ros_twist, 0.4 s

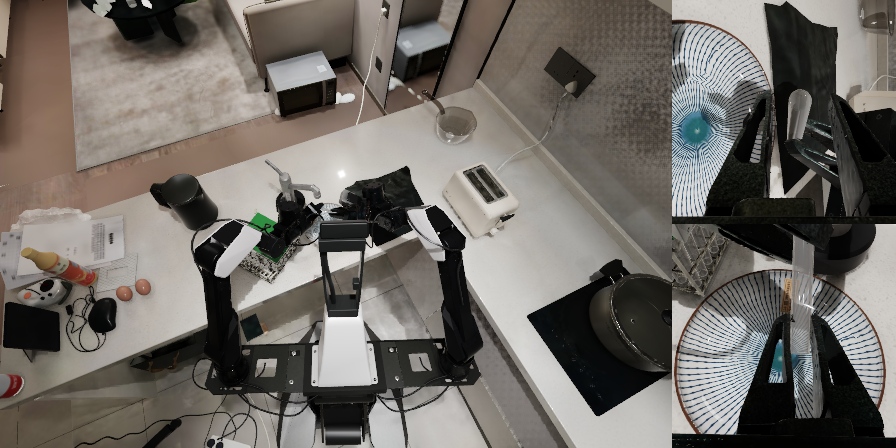R 431 21 106, 28 86 -44, 95 -31 0, 10. L 445 68 126, 75 -51 -43, 11 -53 84, 30. Camera -96 26 1042, 46 -1 -89, -2 -100 0

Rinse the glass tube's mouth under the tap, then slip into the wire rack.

right_twist: {linear: {x: 0.000, y: 0.000, z: 0.000}, angular: {x: 0.00, y: 0.00, z: 0.00}}
right_gripper: {position: 0.000}
left_twist: {linear: {x: 0.001, y: 0.000, z: -0.001}, angular: {x: 0.00, y: 0.00, z: 0.00}}
left_gripper: {position: 0.000}
